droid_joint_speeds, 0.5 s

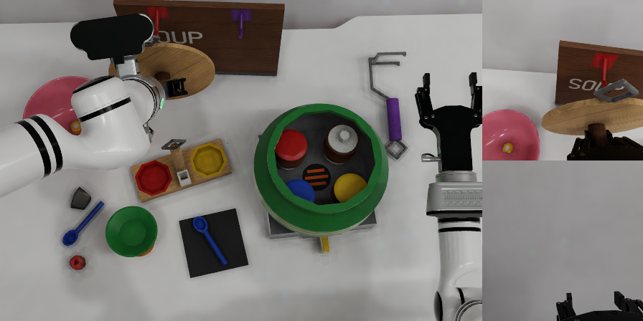R joints 27 120 -23 7 -48 -77 1, 493 -311 176, 99 -4 12, -5 -100 7, 62. L joints -71 -89 155 66 122 47 105, 517 115 145, 50 -7 -86, 5 -99 11, 24. Camera 99 11 1040, 31 -1 -95, -4 -100 0

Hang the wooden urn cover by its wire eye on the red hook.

[0.00, 0.00, 0.00, 0.00, 0.00, 0.00, 0.00, 0.00, 0.05, -0.09, 0.13, -0.01, 0.30, -0.07, -0.08, 1.00]
